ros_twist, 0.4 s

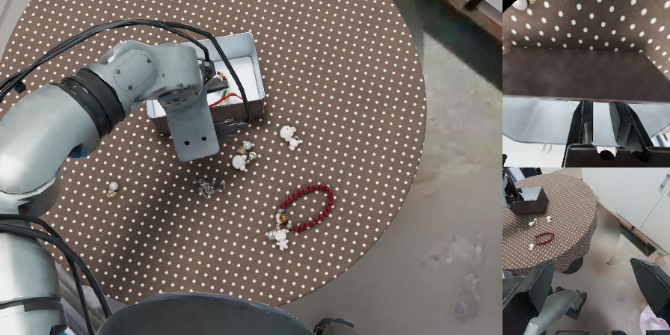R 156 -277 192, 75 35 -56, 36 -93 -10, 82. L 362 137 36, 23 10 -97, -39 92 0, 14. Camera 103 7 718, 25 4 -97, 16 -99 0

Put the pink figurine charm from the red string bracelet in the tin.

right_twist: {linear: {x: 0.000, y: 0.000, z: 0.000}, angular: {x: 0.00, y: 0.00, z: 0.00}}
right_gripper: {position: 0.082}
left_twist: {linear: {x: -0.006, y: -0.003, z: 0.165}, angular: {x: 0.01, y: 0.05, z: -0.23}}
left_gripper: {position: 0.016}
